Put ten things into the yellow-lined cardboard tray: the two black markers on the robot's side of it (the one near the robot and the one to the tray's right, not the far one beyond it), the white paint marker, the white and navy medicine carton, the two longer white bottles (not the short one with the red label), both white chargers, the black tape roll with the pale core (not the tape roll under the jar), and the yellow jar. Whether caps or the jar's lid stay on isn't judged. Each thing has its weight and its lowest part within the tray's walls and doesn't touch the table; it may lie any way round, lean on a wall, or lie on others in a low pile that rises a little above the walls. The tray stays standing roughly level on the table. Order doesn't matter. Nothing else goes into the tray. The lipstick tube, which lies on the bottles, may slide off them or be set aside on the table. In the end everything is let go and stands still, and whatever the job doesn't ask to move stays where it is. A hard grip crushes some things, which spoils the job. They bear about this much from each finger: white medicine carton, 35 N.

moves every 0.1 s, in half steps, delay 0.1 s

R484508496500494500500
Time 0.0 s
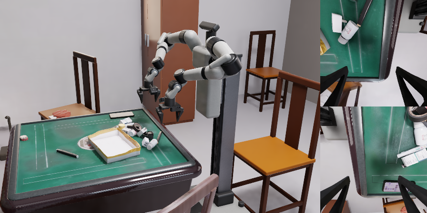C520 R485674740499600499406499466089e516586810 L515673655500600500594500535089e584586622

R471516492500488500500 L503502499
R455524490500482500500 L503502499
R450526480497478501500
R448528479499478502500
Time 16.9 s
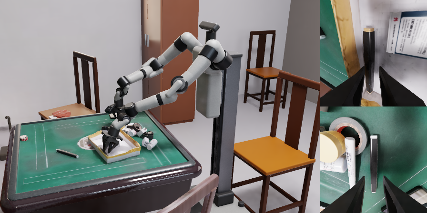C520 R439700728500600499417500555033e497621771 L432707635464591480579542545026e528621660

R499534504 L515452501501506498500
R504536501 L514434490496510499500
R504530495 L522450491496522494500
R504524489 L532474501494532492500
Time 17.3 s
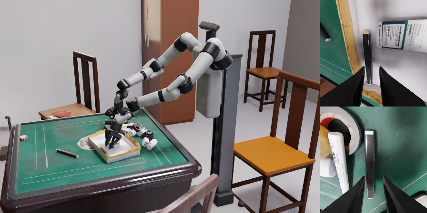C520 R439706731501600500416501555033e498623771 L434699638464591483583540539027e533617651

R501512492499500502491 L538490505495536490534
R499504496499500502491e496490494 L538492507495536490534
R498500495499500502482e496486494 L533488508494536492522
R497496497500500500484 L531486509494536492505
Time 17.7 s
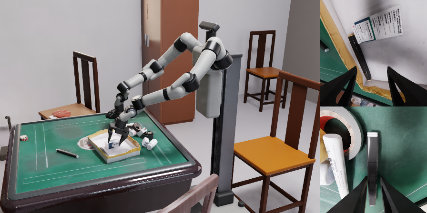C520 R440710730501600500416501554021e498623770 L441697641466593489592536515057e539612643

R494496498499500502487 L534488512495538490500
R498498495499500502489 L535488510493538489500
R499484496500500500494 L533488508493536491500
R499470497500500500494 L533488510494536492500
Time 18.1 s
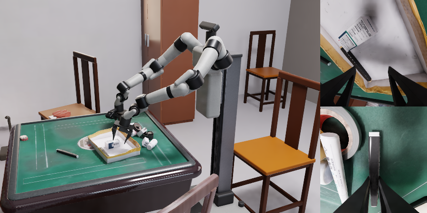C520 R439709731500600500416500555014e497622770 L448695645469595495595530489059e544608638

R501448492500496500494 L534488512494538492500
R500434489500492500490 L535488510493538491500
R502442477500482500490 L535490510493538491500
R502452460500470500490 L534490512493538491500
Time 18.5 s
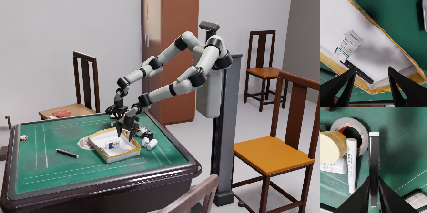C520 R439700727500600500414500551014e496617770 L455694648474596499590524463059e546603635

R505466444500464500490e489442471 L535496510493538491500
R501470445500464500490e491448465 L534498512493538489500
R500476436499464502490 L534500512493536489500
R501486439500462500490 L532500511493536491500
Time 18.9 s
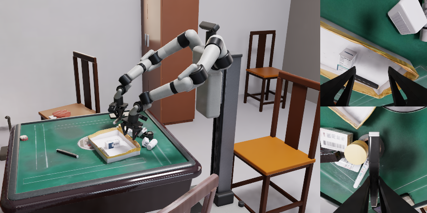C520 R440693718500600500404500528014e495608766 L462694653480598503577518439059e547601635

R506496441500462500490 L533500510493538491500
R506498441500464500490 L532500511494538492500
R505498440500464500490 L530500511494536492500
R505498440500462500490 L532502511494538492500
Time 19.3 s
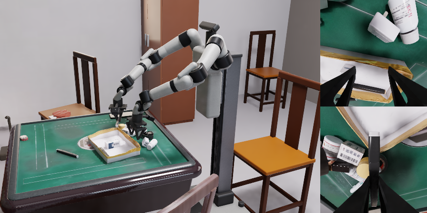C520 R440693706500600499400500502014e494605759 L469694655487599503560510420059e547599635

R506498441501462498490 L530502517494538492500
R506500441501464498490 L530500517494538494500
R505498463500478500490 L516498510497522497500
R508498467500480500490 L514498507497520497500
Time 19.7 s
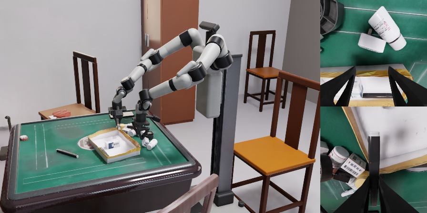C520 R441692695500600499403500477014e495604752 L475695657493600502539504408059e546598636

R504500470503478499490 L517498512498524495500
R503502467503478499490 L519500513498526495500
R508500473500486500490 L509500510499516497500
R506500479498488499490 L508500507497512497500
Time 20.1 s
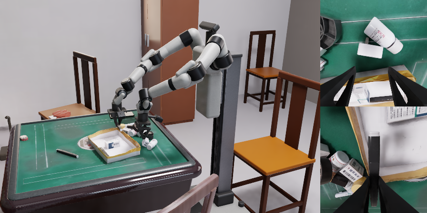C520 R441693689500600499407500464014e496604748 L479695659497600501526502403059e545597637

R502500484500488500490 L510498508497512497500
R501502485501490498490 L510498508499514497500
R505500485501490498490 L507498505498512499500
R504498484500492500490 L507498505498510499500
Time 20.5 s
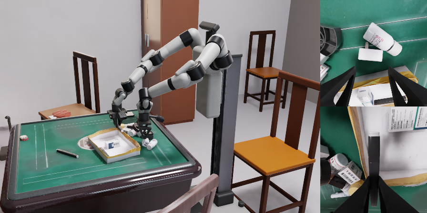C520 R441693686500600499410500457014e496604746 L480696660498600500519501402059e545597637

R504502489500494500490 L506498506499510497500
R503502491501494498490 L506498506499510497500
R501500490501492498490 L504498506498508499500
R501500490 L504498501498506499500
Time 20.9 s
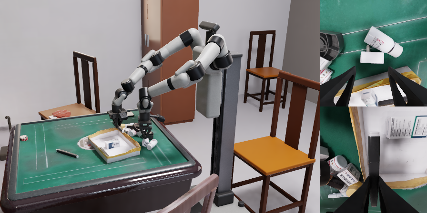C520 R441692684500600499412500452014e496604744 L482696661500600500514500401059e544597637

R504500495
hold
hold
hold
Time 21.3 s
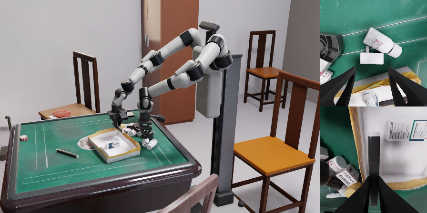C520 R441692683500600499413500451014e497605743 L482696661500600500512500401059e544597638

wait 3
R501506485 L501516503
R504510470 L501532503
R511520453 L501540503
R517530442 L504544501
R515542459 L503536499
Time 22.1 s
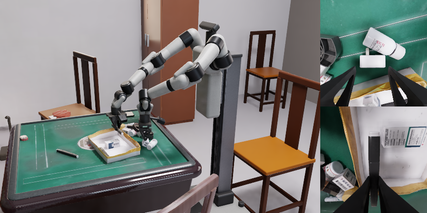C520 R441695678499600500412499452014e499606736 L482700662500600499510499400059e543599638

R516550474 L499528502
R510548489 L500518500502500501491
R510546495 L500508500502500501491
R508536494 L498502499500498500482
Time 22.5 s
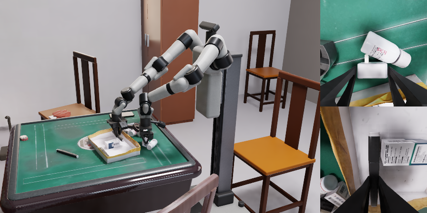C520 R442703674500600500412500452014e502611728 L483704662500600499509499400054e543602639

R508530494 L499502497500498500482
R506518494498498499514 L499502497500498500482
R507504487498498499513 L499502497500496500491
R505496487498498499512 L499502497500498500491
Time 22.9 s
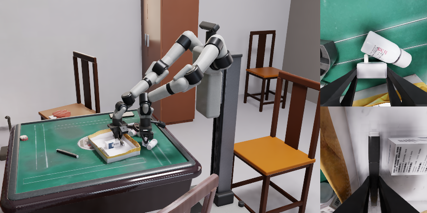C520 R443709676501600501412501452020e503616728 L482704662500600499509499400049e542602639

R502494488 L499502497500498500491
R501496492
R501496492
R502498494
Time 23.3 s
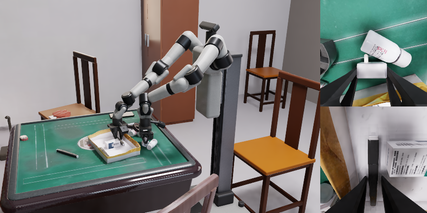C520 R443708675501600501412501452026e503616728 L482704662500600499509499400049e543603639

R501498496 L501486498
L501472498
R501484498 L500452494500498500490
R500466500 L497438486
